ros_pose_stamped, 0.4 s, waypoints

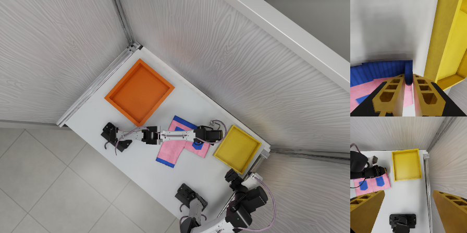R 274 -358 319, 50 -2 -86, -2 -100 1, 94. L 364 -172 40, 17 -39 -90, 15 -90 42, 11. Camera 235 24 1254, 8 6 -100, 63 -78 0
right_pose: {position: {x: 0.2745, y: -0.3584, z: 0.3192}, orientation: {x: 0.965, y: -0.007, z: 0.260, w: 0.008}}
right_gripper: {position: 0.0940}
left_pose: {position: {x: 0.3638, y: -0.1718, z: 0.0395}, orientation: {x: 0.971, y: 0.093, z: 0.066, w: 0.209}}
left_gripper: {position: 0.0115}

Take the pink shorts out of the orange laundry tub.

right_pose: {position: {x: 0.2746, y: -0.3584, z: 0.3194}, orientation: {x: 0.965, y: -0.007, z: 0.261, w: 0.008}}
left_pose: {position: {x: 0.3655, y: -0.1674, z: 0.0341}, orientation: {x: 0.973, y: 0.095, z: 0.069, w: 0.199}}
left_gripper: {position: 0.0000}
